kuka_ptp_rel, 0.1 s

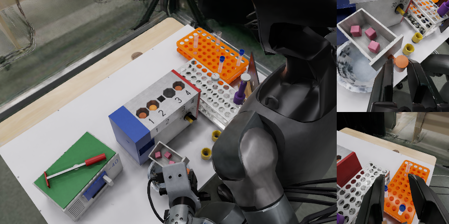R joints 17 -57 -29 -20 53 19 40, 259 -250 243, 79 49 -38, 52 -86 -2, 29. L joints 45 18 18 -30 -15 9 -60, 88 141 111, 56 -67 -50, -61 -73 31, 16. Camera -75 345 773, 41 -36 -84, -66 -75 0

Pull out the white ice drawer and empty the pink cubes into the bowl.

R: GRIP(29.8)
L: PTP_REL {A1 0.36, A2 -0.63, A3 -0.12, A4 0.85, A5 -2.42, A6 0.87, A7 -1.37}
L: GRIP(0.0)
